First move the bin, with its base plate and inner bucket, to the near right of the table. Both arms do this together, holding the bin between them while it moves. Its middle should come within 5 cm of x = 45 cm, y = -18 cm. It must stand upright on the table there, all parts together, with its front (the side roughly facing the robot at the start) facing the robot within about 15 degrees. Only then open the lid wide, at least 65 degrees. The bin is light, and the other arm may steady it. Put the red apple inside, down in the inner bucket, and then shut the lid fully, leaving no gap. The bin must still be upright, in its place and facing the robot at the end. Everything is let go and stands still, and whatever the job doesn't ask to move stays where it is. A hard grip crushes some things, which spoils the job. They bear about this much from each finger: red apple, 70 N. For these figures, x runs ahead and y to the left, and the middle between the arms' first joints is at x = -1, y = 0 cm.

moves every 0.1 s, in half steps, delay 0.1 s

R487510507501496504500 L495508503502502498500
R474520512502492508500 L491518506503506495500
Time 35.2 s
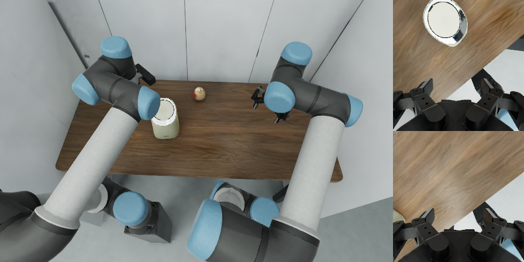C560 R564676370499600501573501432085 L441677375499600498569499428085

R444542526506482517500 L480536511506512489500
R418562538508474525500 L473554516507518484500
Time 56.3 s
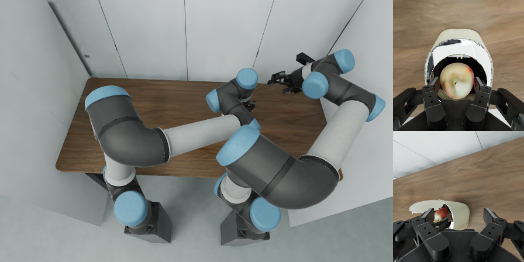C560 R585687413456584533587549493085 L548718406506597524403501522059

L497520503498502500506
L496514501498502500506
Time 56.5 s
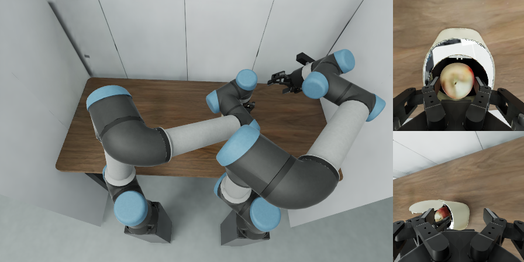C560 R585687413456584533587549493085 L548719406506597524403501523059

L496512501498500502506
L496510501498500502505
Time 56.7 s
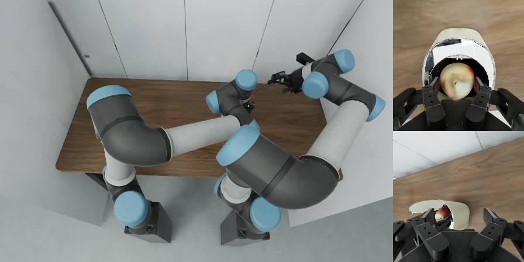C560 R585687413456584533587549493085 L548719407507597523403501523064

L496508501
L496506501
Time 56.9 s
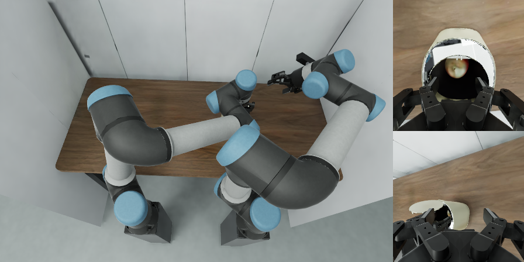C560 R585687413456584533587549493085 L548720407506597523403501523065

L498504498
L498502498
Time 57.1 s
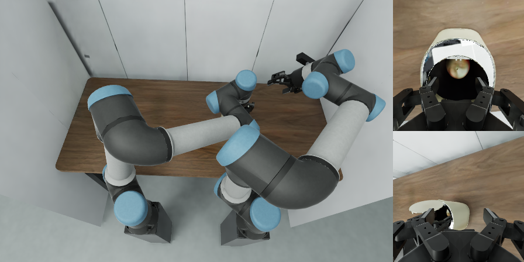C560 R585687413456584533587549493085 L547720407506597523403500523065

hold
hold
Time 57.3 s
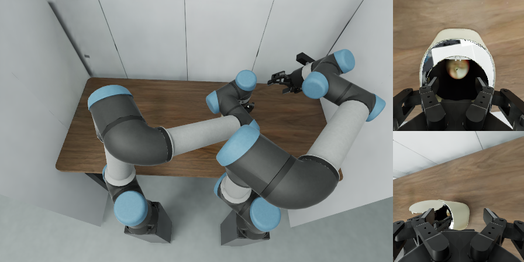C560 R585687413456584533587549493085 L547721407505597523403500523065

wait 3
L501480496
L500462492
R482500504 L496426482
R465500508 L493392477
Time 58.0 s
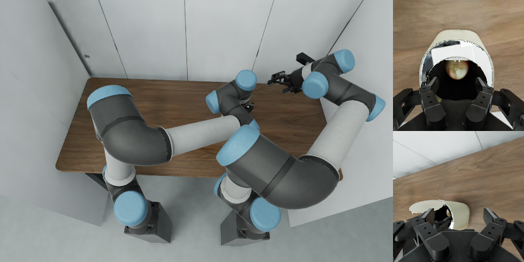C560 R584687413456584533587549492085 L547719406505597522403500523065

R424500519 L471380478
R389500526 L448376479
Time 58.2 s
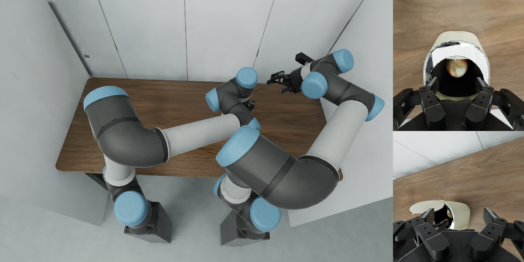C560 R582687414456584533587549492085 L546713404505597522403500523065

R350500535 L402398491502500498508
R323500541 L361422502502500498508
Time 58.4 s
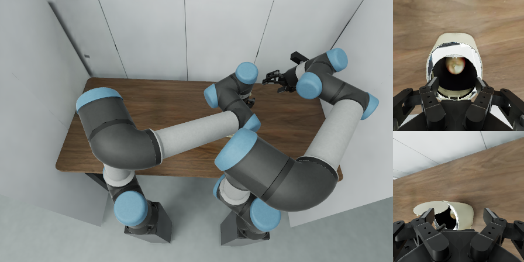C560 R575687416456584533587548492085 L542706403505597522403500523065

R307502542 L323446514502500498508
R300502540 L298462520502500498508
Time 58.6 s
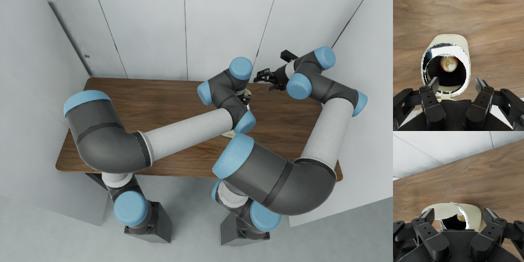C560 R567687418456584533587548492085 L536702403505597523403500523068

R319502513 L282472523
R338502488 L274478525
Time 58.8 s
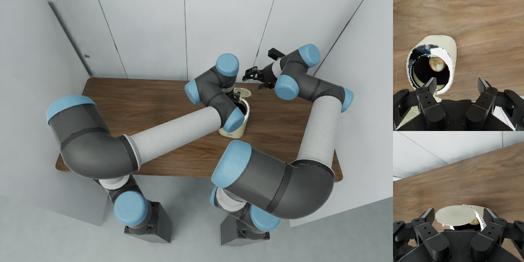C560 R553687421457584533587548492085 L521699405506597523403500523073

R372516446 L284482523
R399528412 L294484522
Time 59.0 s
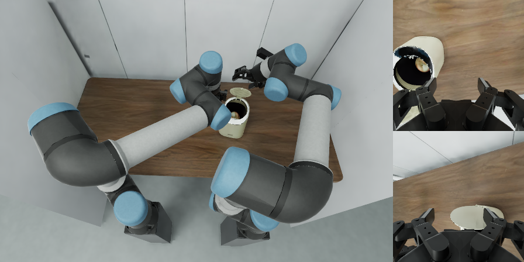C560 R543688420456584533587548492085 L507698407506597523403501523073

R426556393 L330486519
R447578387 L362488514
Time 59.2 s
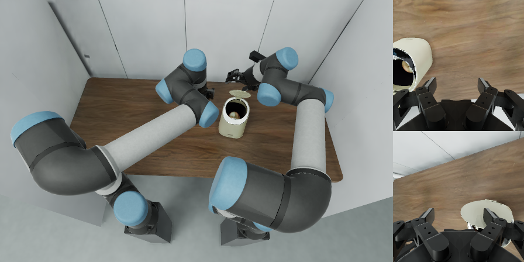C560 R538690414456584533587548492085 L495697408506597523403501523073

R462604400 L406490510500500500512
R471622414 L442492507500500500512
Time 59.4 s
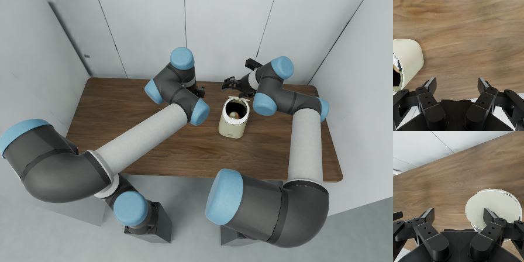C560 R535695408456584533587548492085 L487697409506597523403501523073

R481620441 L468496503500500500512
R489614459 L484496501500500500512
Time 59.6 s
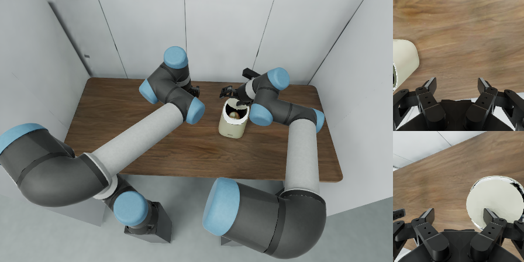C560 R533702403456584533587548492085 L484696409506597523403501523082

R495598477 L492498500
R497586486 L496498501
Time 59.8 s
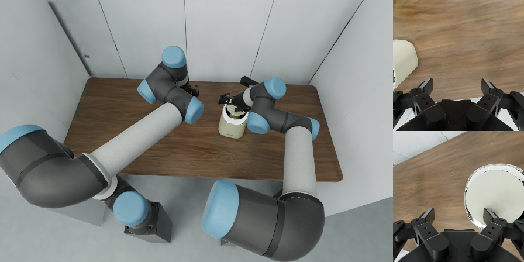C560 R533707401456584533587548492085 L484696409506597523403501523085

R498564492
R499544496
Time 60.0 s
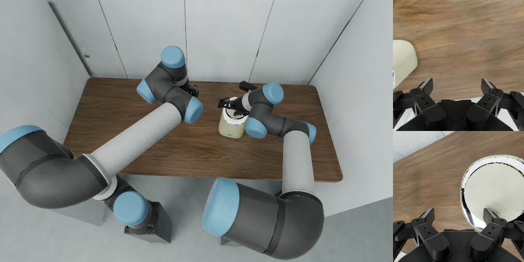C560 R533714400457584534587548493085 L483696409506597523403501523085

R500526498
R500516498
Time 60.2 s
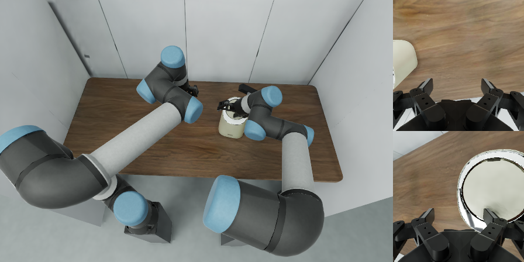C560 R533715400457584534587548493085 L483696409506597523403501523085

R499488496
R499464496
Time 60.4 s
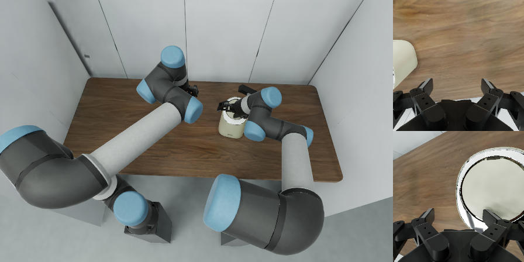C560 R533716400457584534587548493085 L483696409506597523403501523085

R514426481
R528392469
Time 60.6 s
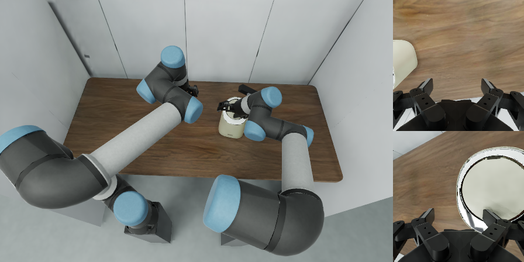C560 R533714400456584533587548492085 L483696409506597523403501523085

R547374453
R561366442
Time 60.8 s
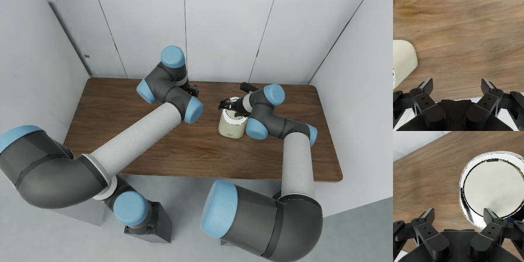C560 R535708398456584533587548492085 L483696409506597523403501523085

R559384444
R552402450
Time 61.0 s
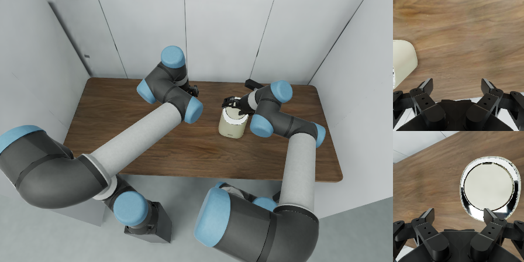C560 R539700394456584533587548492085 L483696409506597523403501523085

R535432466
R522456479
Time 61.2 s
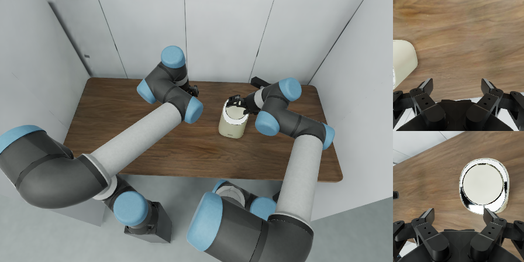C560 R542695391456584533587549492085 L483696409506597523403501523085

R512474487
R505484495
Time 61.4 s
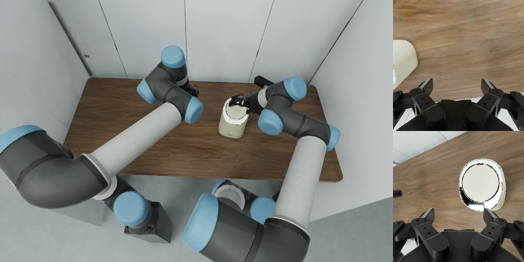C560 R543693390456584533587549492085 L483696409506597523403501523085

R502490498
R500492500
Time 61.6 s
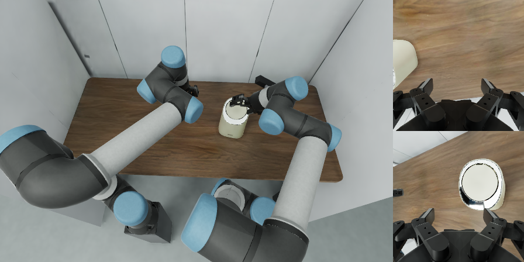C560 R543693390456584533587549492085 L483696409506597523403501523085

R500496500
hold
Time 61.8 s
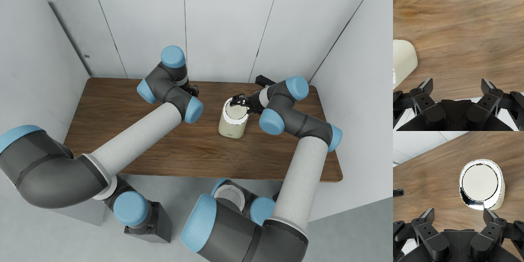C560 R543692390456584533587549492085 L483696409506597523403501523085

hold
hold
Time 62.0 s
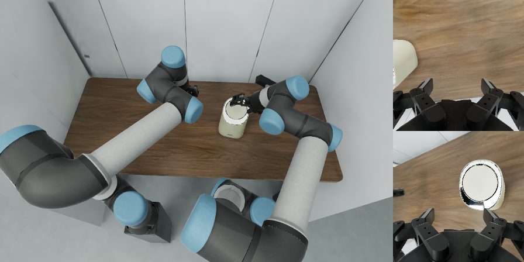C560 R543692390456584534587548493085 L483696409506597523403501523085

hold
hold
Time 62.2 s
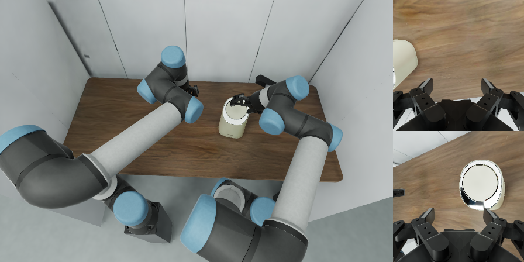C560 R543692390456584534587548493085 L483696409506597523403501523085

hold
hold
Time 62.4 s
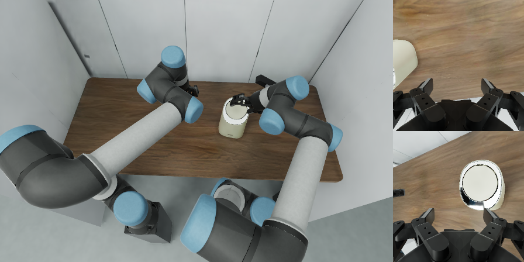C560 R543692390456584534587548493085 L483696409506597523403501523085

hold
hold
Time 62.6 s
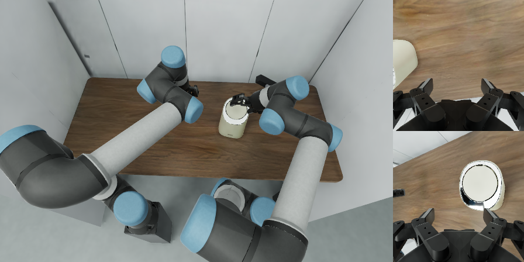C560 R543692390457583534587548493085 L483696409506597523403501523085

hold
hold
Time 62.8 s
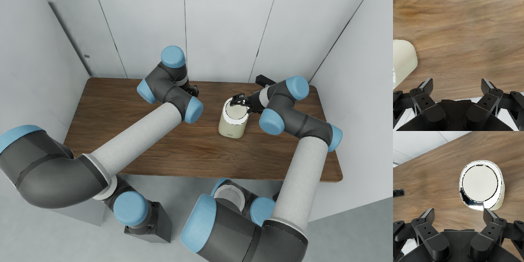C560 R543692390457584534587548493085 L483696409506597523403501523085

hold
hold
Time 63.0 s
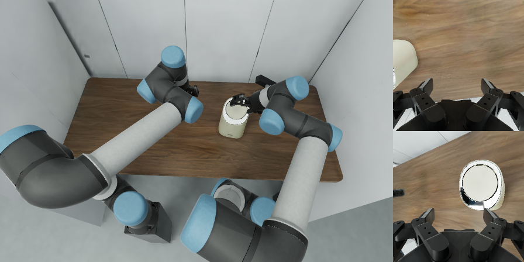C560 R543692390456584534587548493085 L483696409506597523403501523085

done
